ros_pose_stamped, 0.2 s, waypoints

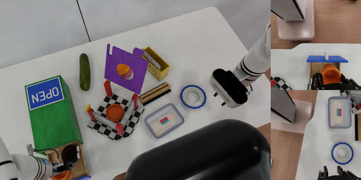R 238 -300 134, 0 0 -100, 98 18 0, 33. L 217 255 97, 5 0 -100, 1 100 0, 52. Camera 99 56 767, 38 -15 -91, -36 -93 0
right_pose: {position: {x: 0.2381, y: -0.3002, z: 0.1343}, orientation: {x: -0.641, y: -0.767, z: 0.001, w: 0.002}}
right_gripper: {position: 0.0334}
left_pose: {position: {x: 0.2172, y: 0.2549, z: 0.0969}, orientation: {x: 0.006, y: 1.000, z: -0.001, w: 0.023}}
left_gripper: {position: 0.0519}

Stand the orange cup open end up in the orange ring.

right_gripper: {position: 0.0342}
left_pose: {position: {x: 0.2237, y: 0.2189, z: 0.1249}, orientation: {x: 0.010, y: 1.000, z: 0.002, w: 0.024}}
left_gripper: {position: 0.0396}
